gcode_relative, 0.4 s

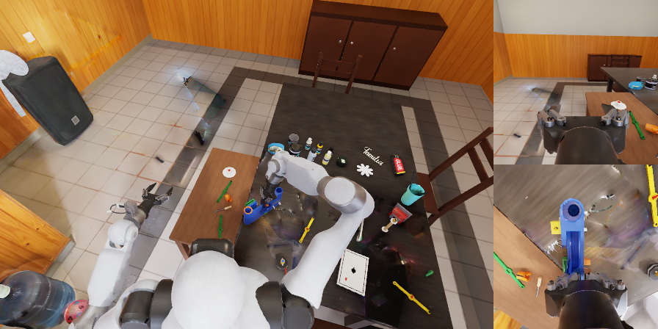R 477 -160 113, -16 20 -97, -81 -59 1, 7. L 540 320 185, 93 -28 -25, -28 -96 5, 90. Camera -119 -62 1162, 63 -1 -77, 1 -100 2

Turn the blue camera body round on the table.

T1 G91 G1 X2.6 Y6.3 Z0.1 A0.0 B-0.2 C-15.5 S0.0
